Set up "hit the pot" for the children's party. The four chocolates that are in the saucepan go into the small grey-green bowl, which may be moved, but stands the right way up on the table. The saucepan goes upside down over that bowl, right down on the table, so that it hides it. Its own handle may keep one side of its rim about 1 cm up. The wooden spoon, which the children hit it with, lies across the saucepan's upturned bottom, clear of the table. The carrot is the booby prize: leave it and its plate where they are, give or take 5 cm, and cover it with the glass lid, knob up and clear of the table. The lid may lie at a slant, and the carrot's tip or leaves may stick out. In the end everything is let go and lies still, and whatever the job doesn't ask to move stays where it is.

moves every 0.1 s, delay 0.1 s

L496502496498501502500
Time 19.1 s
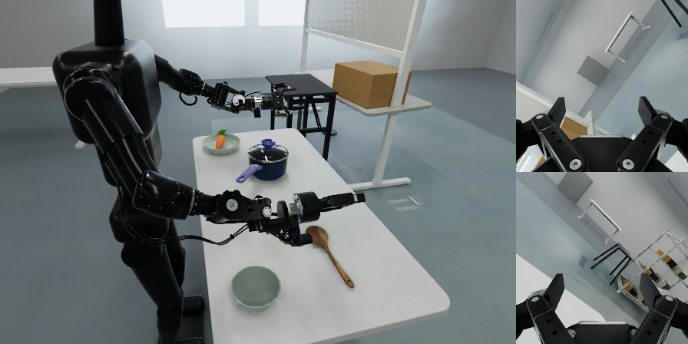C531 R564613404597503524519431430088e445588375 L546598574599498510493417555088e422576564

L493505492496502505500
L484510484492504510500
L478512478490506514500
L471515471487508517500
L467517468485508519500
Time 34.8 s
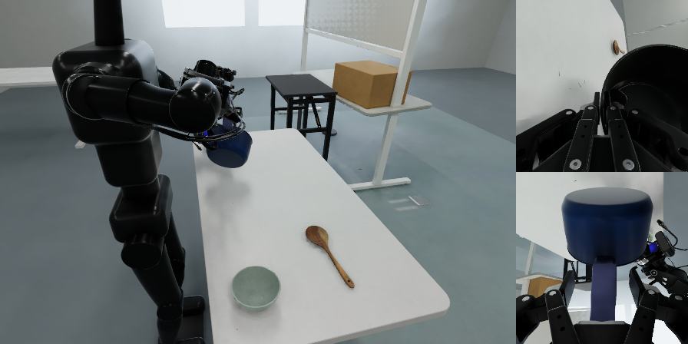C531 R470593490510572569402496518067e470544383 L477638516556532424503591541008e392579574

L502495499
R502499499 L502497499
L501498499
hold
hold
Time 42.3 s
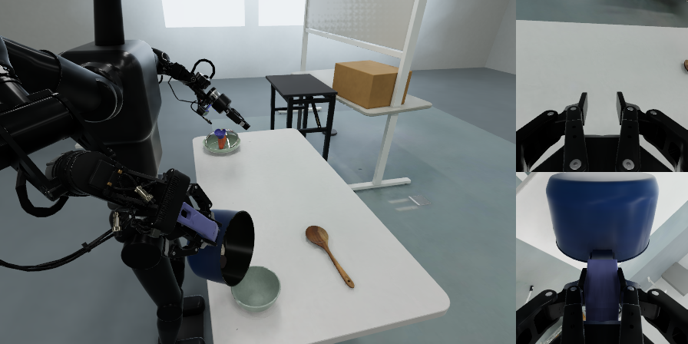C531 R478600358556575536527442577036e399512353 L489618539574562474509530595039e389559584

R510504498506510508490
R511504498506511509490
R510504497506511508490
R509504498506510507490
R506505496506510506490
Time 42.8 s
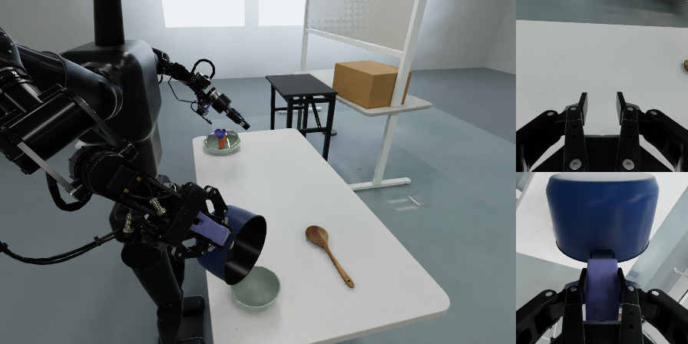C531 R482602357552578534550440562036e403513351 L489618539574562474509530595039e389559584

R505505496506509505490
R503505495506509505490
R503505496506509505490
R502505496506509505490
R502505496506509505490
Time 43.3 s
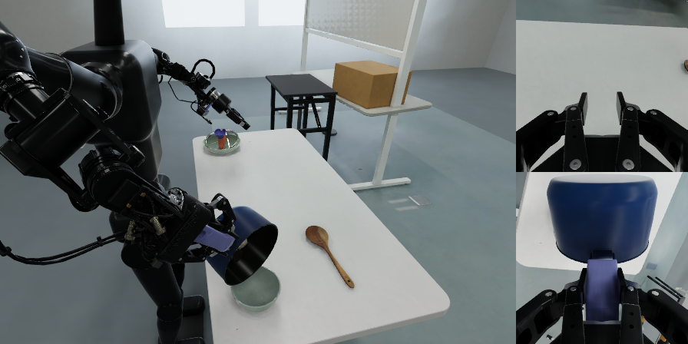C531 R484604355552579534565438544036e407514350 L489618539574562474509530595039e389559584

R502505495506509504490
R502504496506509504490
R500505496507509504490
R500506496507509504490
R498508494507510504490
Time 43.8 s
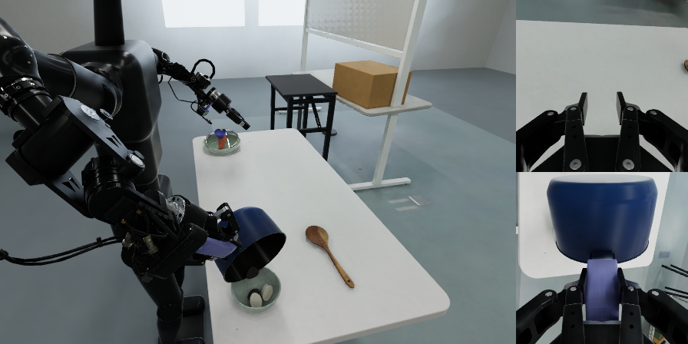C531 R485606352553578534575439524036e409515349 L489618539574562474509530595039e389559584

R497508494507510503490
R496508495508510503490
R496508495508510503490
R496508495508509503490
R495507496507508503490
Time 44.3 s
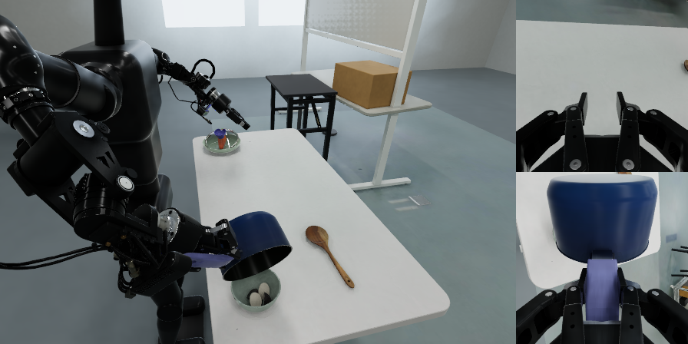C531 R484610349556575535580441499036e412516349 L489618539574562474509530595039e389559584

R497505498505506502490
R497505498505506502490
R497506497506507502490
R497505498504504502490
R497504499503503502490
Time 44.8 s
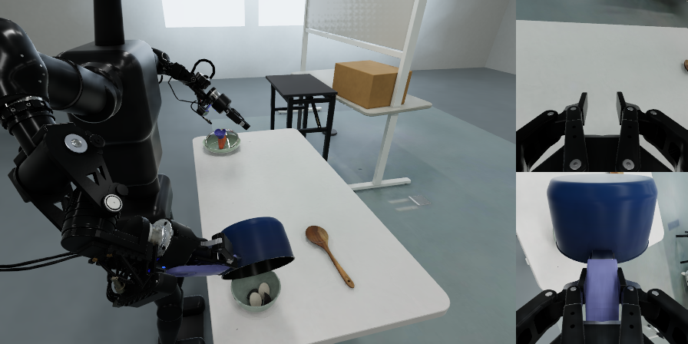C531 R483612348558574535581444485036e413517348 L489618539574562474509530595039e389559584

R498503500503503501490
R499502500
hold
hold
hold
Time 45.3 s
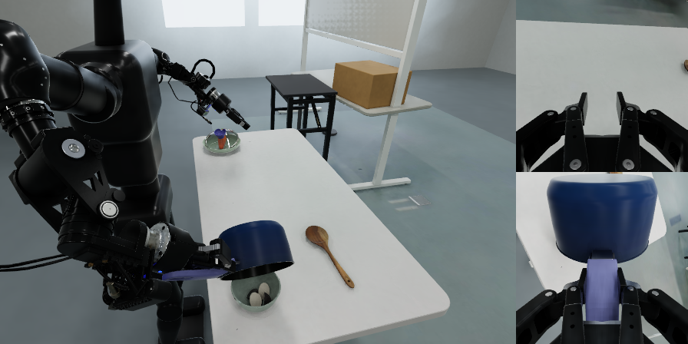C531 R482613347558574535581444483036e414518348 L489618539574562474509530595039e389559584

hold
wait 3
R499501502502501501490
R499501504503503502490
R498502508506506505490
R497503511508509507490
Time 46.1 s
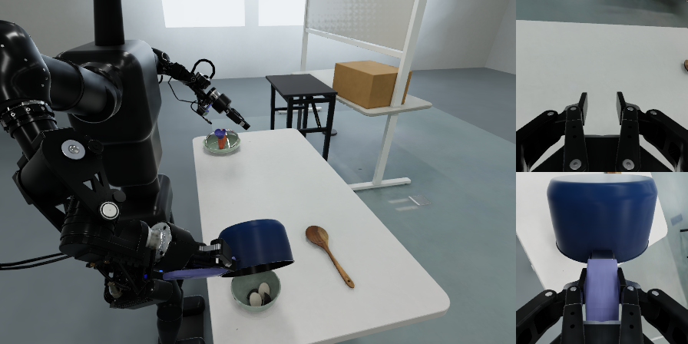C531 R482613350557574536582450473036e414518348 L489618539574562474509530595039e389559584

R497506512510511508490
R496508513512513509490
R497515512513513509490
R497520511514512508490
R495527505513511507490
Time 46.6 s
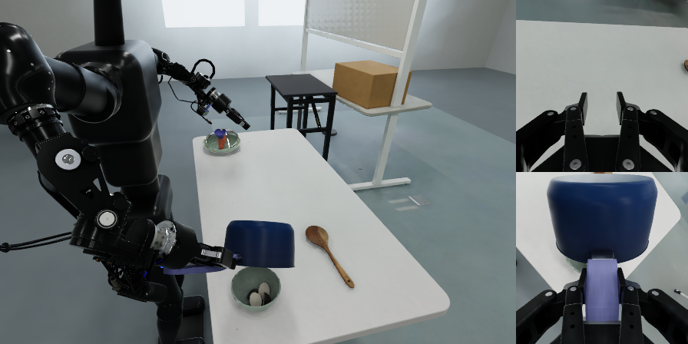C531 R482618355556573540579468448036e416521347 L489618539574562474509530595039e389559584

R494531501511510506490
R493534498508507504490
R493535497507505503490
R493535495506505503490
R492533495505505503490
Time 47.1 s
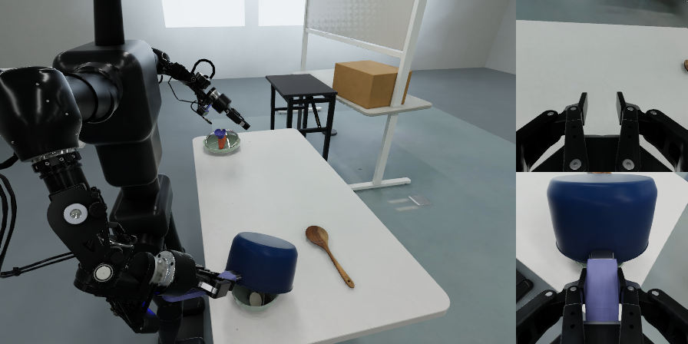C531 R480635353558569543571482432036e423534345 L489618539574562474509530595039e389559584

R490531497504505503490
R490529498503505504490
R490526499503505505490
R487526500502506506490
R486526500501506507490
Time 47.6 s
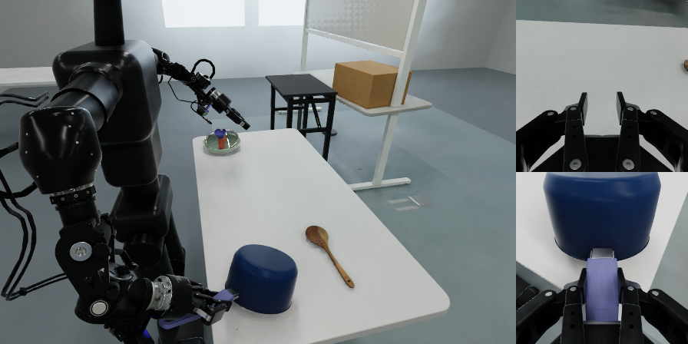C531 R478646352559570541565489425036e427544344 L489618539574562474509530595039e389559584

R487526501502506507490
R488525501502506506490
R487526500502506506490
R488523500501505506490
R489520500501504506490e494512500
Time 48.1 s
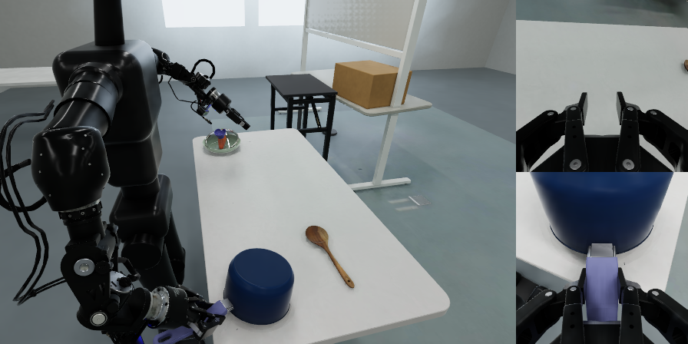C531 R474657352557573537557497418036e427551345 L489618539574562474509530595039e389559584

R491515500501503504490e493509499
R493511499500503503490
R494506499
R495503499
R496502500
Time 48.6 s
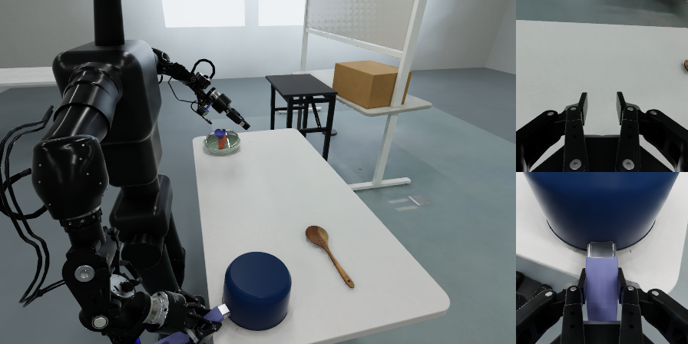C531 R473661352556575535553499415036e426554345 L489618539574562474509530595039e389559584

R496502500
R496502500
R496502500
R496502500
R497501500
R498501500
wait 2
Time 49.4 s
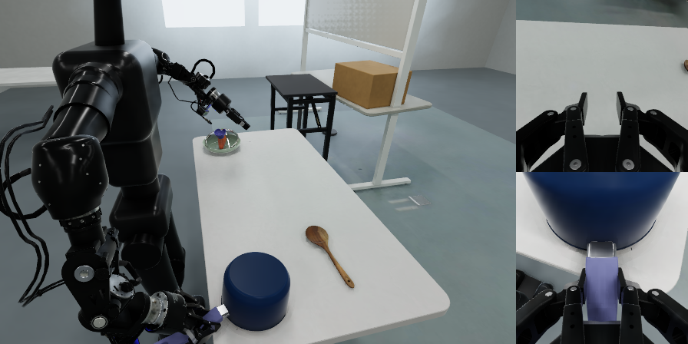C531 R472661352556576535554499416036e426554345 L489618539574562474509530595039e389559584

R499500500500499500521
R500500500500499500521
R501500500500500499518
hold
hold
hold
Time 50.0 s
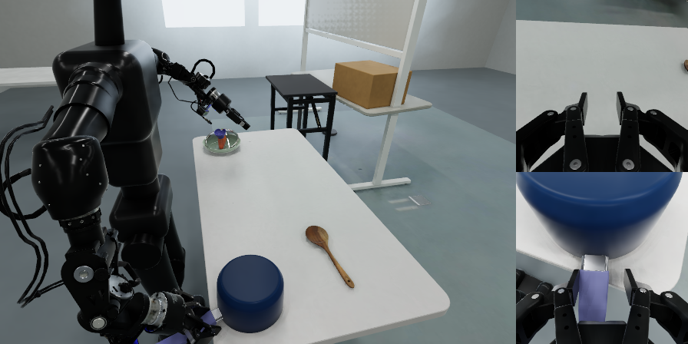C531 R472661352556575535554499416055e426553345 L489618539574562474509530595039e389559584

hold
R499495499
R498491499
R496481497
R495474496
R501465499497497500500
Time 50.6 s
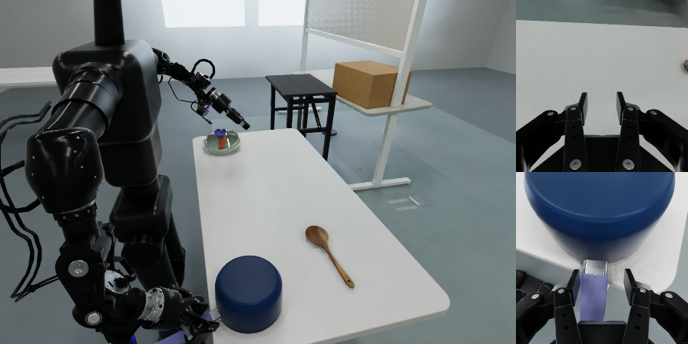C531 R470655351556575535554499416055e425546344 L489618539574562474509530595039e389559584

R507460505495495499500
R519455511492493497500
R526454517489491497500
R534451522488489496500
R537451525488487496500
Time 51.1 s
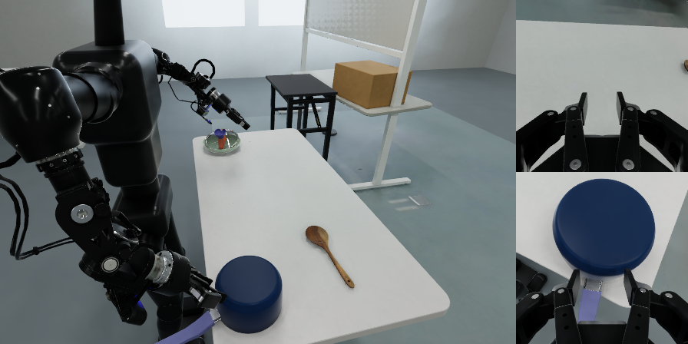C531 R478635358552580531566486426055e421529345 L489618539574562474509530595039e389559584

R539459526487487496500
R540466527486487495500
R542482531487486495495
R544495532487486496500
R545510537487485497494
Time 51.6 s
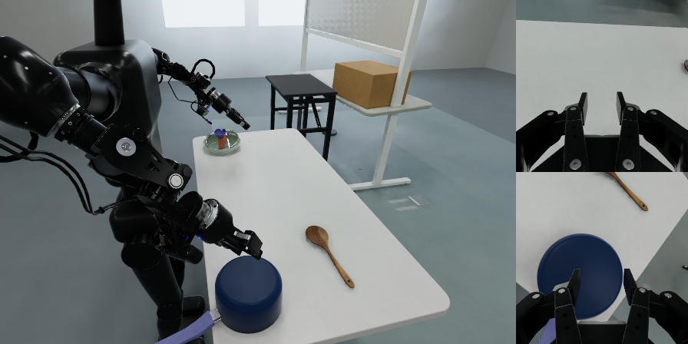C531 R497623370549585521580466450051e422528346 L489618539574562474509530595039e389559584

R548518538487485496500
R548522539487486496495
R547522539487486497500
R547522539487486497495
R546523538487486497500
